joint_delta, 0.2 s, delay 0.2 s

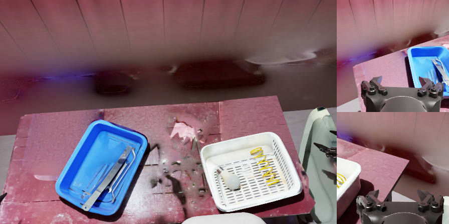R joints 68 -26 -80 87 37 -32 -70, 420 -569 117, 70 39 -60, 49 -87 0, 89. L joints 148 -32 -142 -91 -48 34 81, 290 569 272, 71 -40 -58, -49 -87 0, 89. Camera 66 37 1094, 47 -2 -88, -8 -100 -2

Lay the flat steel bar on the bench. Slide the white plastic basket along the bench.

R496457521582496433536459 L496466538398443520416466
